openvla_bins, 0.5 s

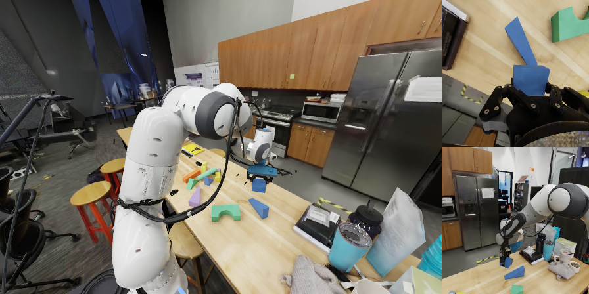R 221 223 853, 4 89 45, -96 -8 25, 72. Camera 688, -5 -90 -44

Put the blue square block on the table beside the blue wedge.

135 132 69 126 90 108 91
